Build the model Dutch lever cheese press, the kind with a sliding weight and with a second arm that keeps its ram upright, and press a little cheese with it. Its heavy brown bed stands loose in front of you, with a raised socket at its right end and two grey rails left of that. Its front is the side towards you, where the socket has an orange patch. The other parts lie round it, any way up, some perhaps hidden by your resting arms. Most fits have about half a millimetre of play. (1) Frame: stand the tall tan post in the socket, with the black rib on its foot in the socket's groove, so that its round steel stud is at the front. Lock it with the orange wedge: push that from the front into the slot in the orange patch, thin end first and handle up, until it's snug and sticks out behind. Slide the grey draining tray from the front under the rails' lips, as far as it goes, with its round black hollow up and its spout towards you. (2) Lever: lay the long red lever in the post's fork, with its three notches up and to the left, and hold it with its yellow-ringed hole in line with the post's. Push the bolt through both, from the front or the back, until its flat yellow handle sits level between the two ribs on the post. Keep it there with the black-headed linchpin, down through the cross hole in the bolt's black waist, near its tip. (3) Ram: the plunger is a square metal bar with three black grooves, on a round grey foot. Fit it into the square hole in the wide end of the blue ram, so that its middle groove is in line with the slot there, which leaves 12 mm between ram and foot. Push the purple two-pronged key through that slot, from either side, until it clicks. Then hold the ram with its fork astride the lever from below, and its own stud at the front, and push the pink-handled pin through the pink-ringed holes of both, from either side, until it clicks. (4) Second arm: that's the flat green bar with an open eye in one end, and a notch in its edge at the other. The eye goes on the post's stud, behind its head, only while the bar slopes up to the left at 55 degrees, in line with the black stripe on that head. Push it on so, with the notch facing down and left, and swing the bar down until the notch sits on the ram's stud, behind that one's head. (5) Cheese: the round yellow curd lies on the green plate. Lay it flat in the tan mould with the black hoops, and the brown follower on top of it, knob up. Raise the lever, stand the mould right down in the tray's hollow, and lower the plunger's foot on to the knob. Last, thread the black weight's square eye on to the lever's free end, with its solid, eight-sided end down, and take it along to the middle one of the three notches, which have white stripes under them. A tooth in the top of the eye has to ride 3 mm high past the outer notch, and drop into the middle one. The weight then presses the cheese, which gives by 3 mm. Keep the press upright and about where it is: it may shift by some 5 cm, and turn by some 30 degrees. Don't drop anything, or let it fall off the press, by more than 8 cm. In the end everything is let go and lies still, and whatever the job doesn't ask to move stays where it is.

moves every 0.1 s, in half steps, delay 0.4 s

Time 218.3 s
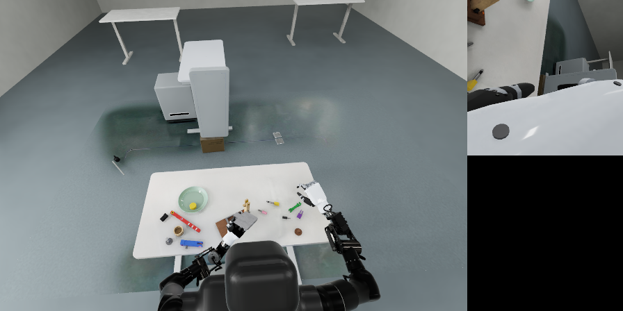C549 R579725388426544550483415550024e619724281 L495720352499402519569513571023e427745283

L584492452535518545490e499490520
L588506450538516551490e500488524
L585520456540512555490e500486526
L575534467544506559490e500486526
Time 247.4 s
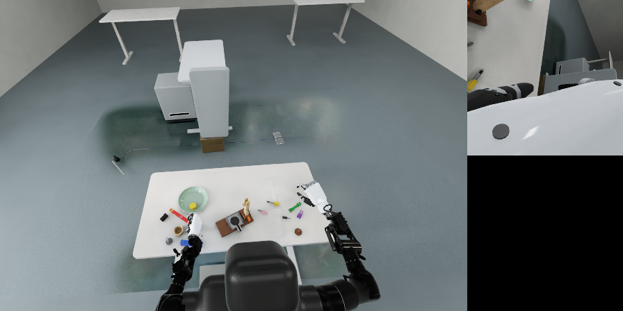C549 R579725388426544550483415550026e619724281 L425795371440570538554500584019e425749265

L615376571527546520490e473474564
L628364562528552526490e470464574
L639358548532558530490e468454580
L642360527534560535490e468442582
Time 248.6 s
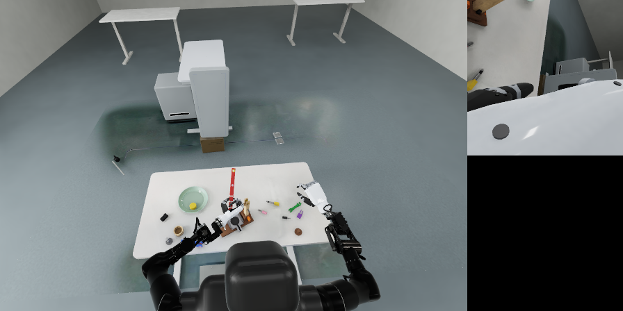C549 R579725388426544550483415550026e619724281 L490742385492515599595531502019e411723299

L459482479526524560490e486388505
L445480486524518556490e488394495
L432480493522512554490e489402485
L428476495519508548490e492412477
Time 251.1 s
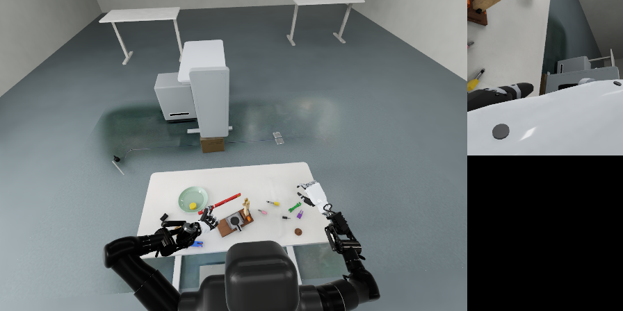C549 R581727390426545551487417554026e618725282 L464732369531500595499600500019e403665298

R436688529422524520500e424524575
R425660504431516511500e429514567
R432614493448508502500e440506552
R452562492470504500500e461502533
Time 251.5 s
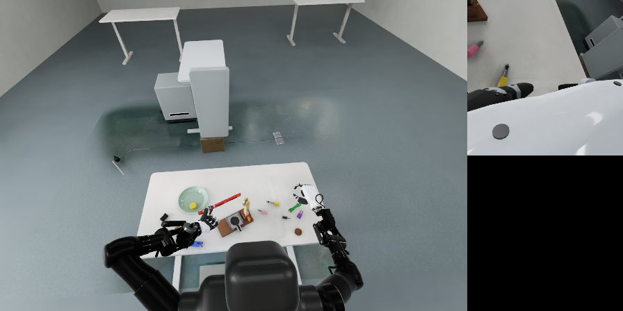C549 R584762404428552546521453586026e609732292 L464732369531500595499600500019e403665298

R474518500490502501500e483500515
R494502502
hold
hold
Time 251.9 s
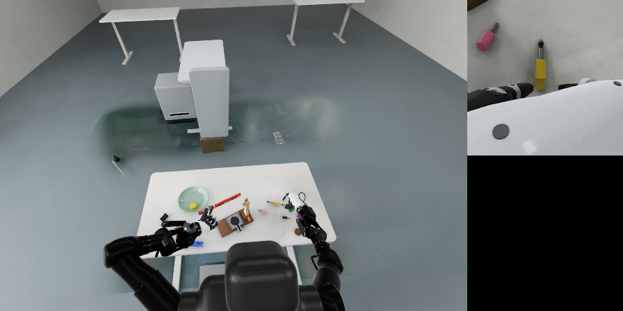C549 R572793404429565527533497594026e597735303 L464732369531500595499600500019e403665298

hold
R498500500500500500505
R498498500500498500505
R486510505
R473524512
R469522510
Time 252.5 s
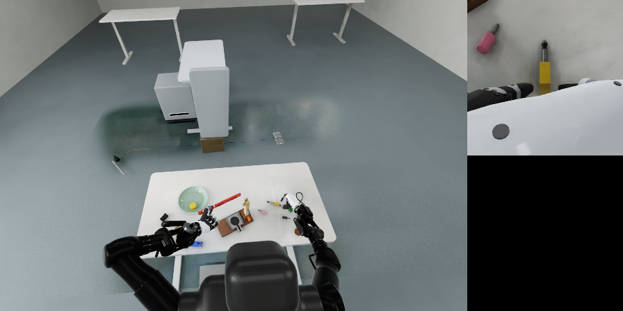C549 R570794404429565526534500594026e595735305 L464732369531500595499600500019e403665298

R475512506
R486508505500500500489
R490506503500500500489
R492502501500498500491
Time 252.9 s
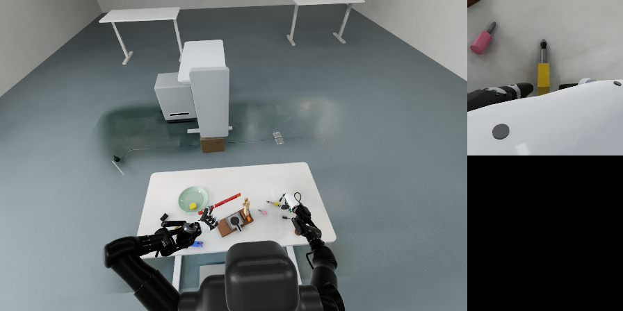C549 R567797405429565525533500594027e592735307 L464732369531500595499600500019e403665298

R496502500500498500494
R498502500500500500486
R498502500500500500488
R498500500500500500494
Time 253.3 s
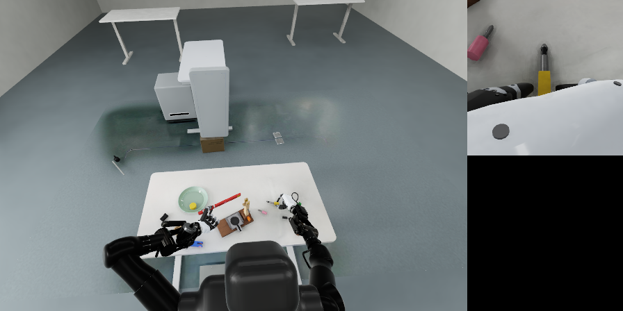C549 R565798406428565525533500594020e589735308 L464732369531500595499600500019e403665298

R500500500500500500494
R500500500500500500494
R500488500
R500476500
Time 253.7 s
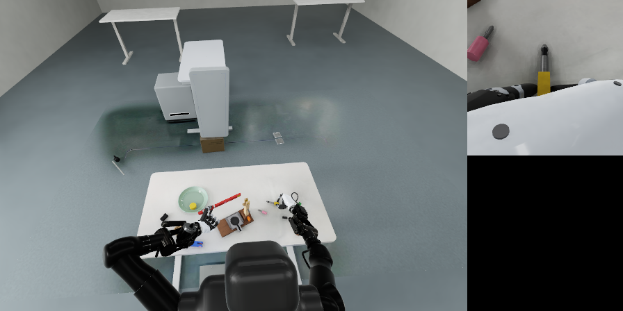C549 R564799406428565525533500594011e588735309 L464732369531500595499600500019e403665298

R504464500
R504460498
R504474498
R506494500
R504502498
hold
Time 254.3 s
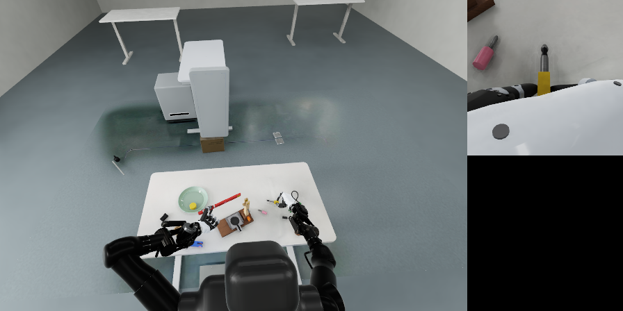C549 R564793406428565525533500594011e591735308 L464732369531500595499600500019e403665298

hold
hold
hold
L510506501498500500490e509496509
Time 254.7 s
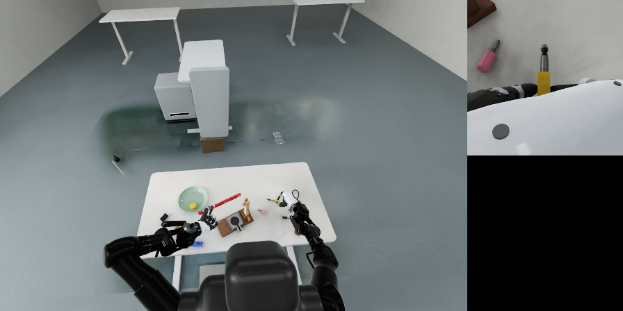C549 R564791406428565525533500594011e593734307 L464732369531500595499600500019e403665298

L536520499496502498490e538486533
L560534500e572476556
L568536501e596474561
L556530502504504504490e596476551
L538518503504504504490e572484531
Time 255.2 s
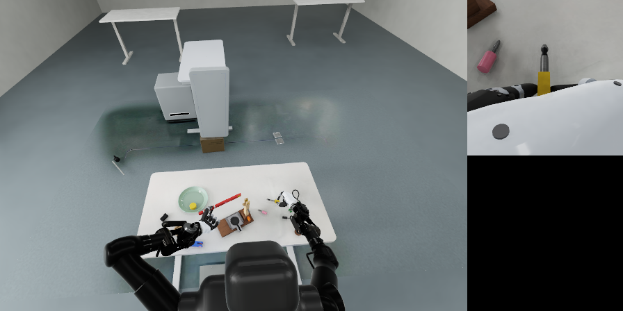C549 R564791406428565525533500594011e593734307 L465734369530501595500600499019e405664300

L520506501e535492513
L508500501
hold
hold
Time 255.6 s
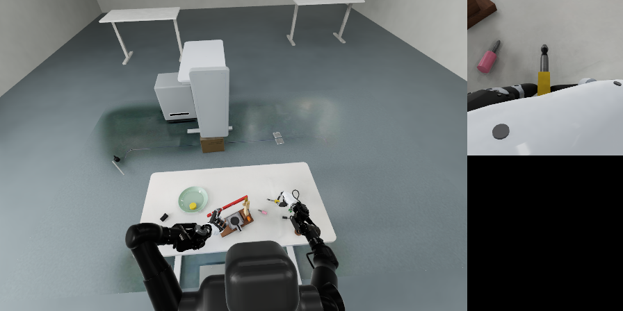C549 R564791406428565525533500594011e593734307 L474740369530501595500600499019e420660309

hold
R500500502e500498502
R494494504502498502494e500496502
R485484507502498504494e502494504
R477474508504498506494e504490506
R469468510503498508494e505488508
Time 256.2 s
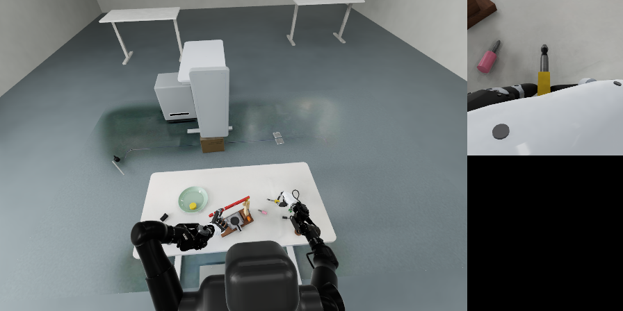C549 R564791406428565525533500594011e593734307 L476741369531501595499600500019e423659310

R467464512503498510494e505484512
R461458511503498512494e505480514
R459454509503498514494e507478515
R455454507501498516494e507476515
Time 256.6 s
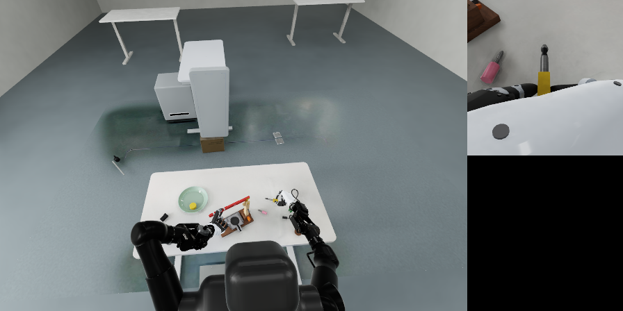C549 R561788406425562525532501595011e593733308 L476741370531501595499600500019e424659310

R454456503499498516494e507474517
R452456498499498518494e507472517
R454460495495498518494e509470517
R459466491491498517494e509468517
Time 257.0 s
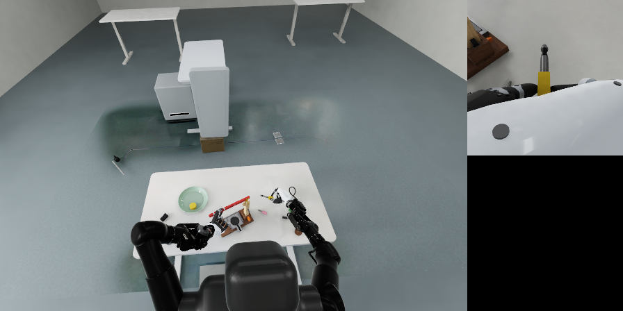C549 R552781407419554524531504595011e595729310 L476741370531501595499600500019e424659310

R461468487489500517494e509466515
R467476484487502517494e509464515
R472482478483504515494e509462513
R478488474481506515494e509462511
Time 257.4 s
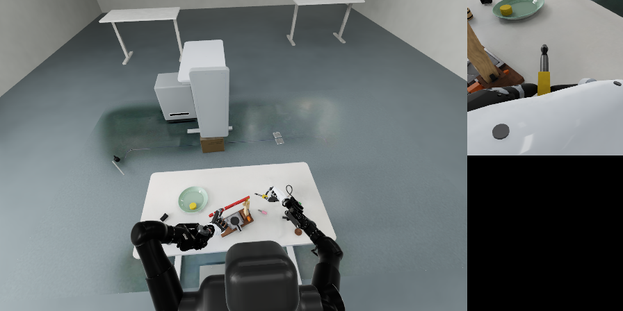C549 R542775406412543521528512595011e596724313 L476741370531501595499600500019e424659310

R484494471479508514494e509462511
R494504469475510512494e509462509
R500508468471512510494e509462509
R507512464471514508494e510462507
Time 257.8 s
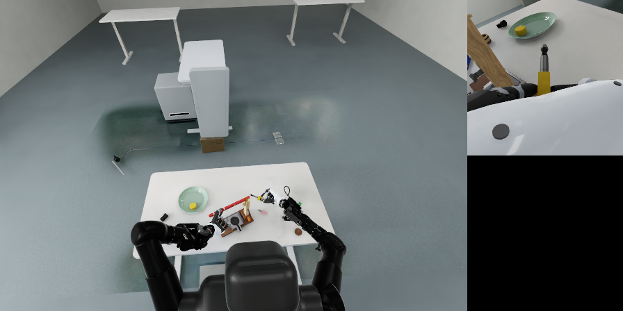C549 R534772400408534518528529592011e598717316 L476741370531501595499600500019e424659310

R513516461471514506494e510462505
R521520461469516506494e508462503
R527520462470520504494e508464503
R531520460470522502494e508466501
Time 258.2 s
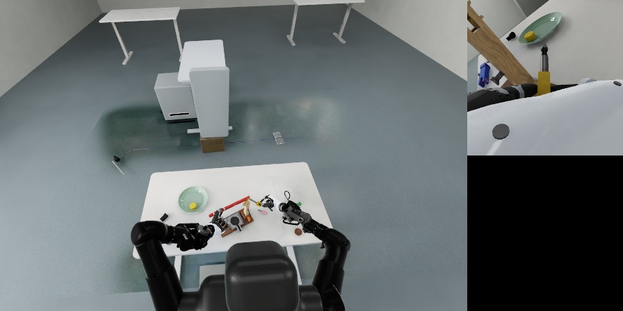C549 R533775391406529519532550581011e600710317 L476741370531501595499600500019e424659310

R533520458470522502494e508466499
R535520458470522502494e506468498
R537518461472522500494e506472498
R537516463474522498494e506474496
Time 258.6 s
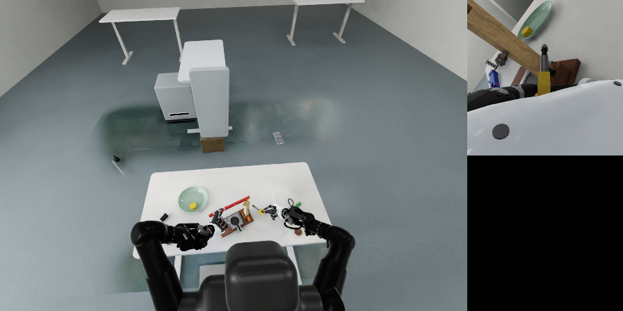C549 R537780381408530524539569561011e602703318 L476741370531501595499600500019e424659310

R535514464476520498494e506476496
R531512466480518501494e504478496
R528510472482518499494e504480496
R524506476484516499494e504484498
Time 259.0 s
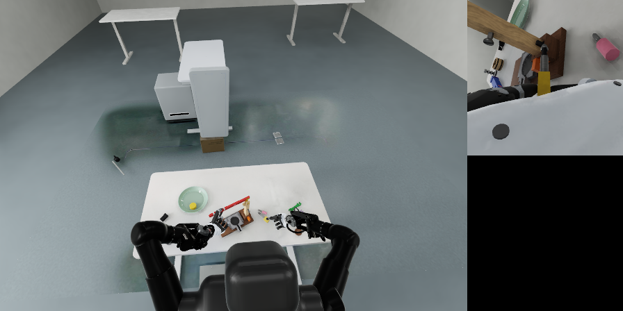C549 R544785371412536532546581536011e603697318 L476741370531501595499600500019e424659310

R519504481488512499494e502486498
R517504487492508499494e502490498
R508500495e502494498
R504498498e500498500
